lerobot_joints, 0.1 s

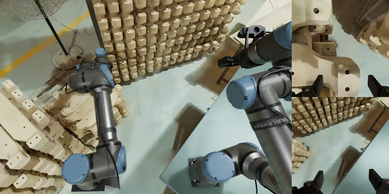R joints -73 -54 -112 -79 84 14, 367 -353 408, 46 0 -89, 1 -100 1, 87. L joints -78 -174 -44 -49 89 -39, 861 339 -291, 9 1 -100, 77 -63 7, 83. Camera -95 10 961, 50 -1 -87, -1 -100 1
{"right_j1.pos": -73.2, "right_j2.pos": -54.0, "right_j3.pos": -111.6, "right_j4.pos": -79.3, "right_j5.pos": 83.6, "right_j6.pos": 14.2, "right_grip.pos": 100, "left_j1.pos": -78.0, "left_j2.pos": -173.8, "left_j3.pos": -43.7, "left_j4.pos": -48.8, "left_j5.pos": 89.1, "left_j6.pos": -38.7, "left_grip.pos": 95}

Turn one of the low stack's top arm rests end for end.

{"right_j1.pos": -73.2, "right_j2.pos": -54.0, "right_j3.pos": -111.6, "right_j4.pos": -79.3, "right_j5.pos": 83.6, "right_j6.pos": 14.2, "right_grip.pos": 100, "left_j1.pos": -77.9, "left_j2.pos": -171.2, "left_j3.pos": -45.9, "left_j4.pos": -49.3, "left_j5.pos": 88.9, "left_j6.pos": -35.3, "left_grip.pos": 95}
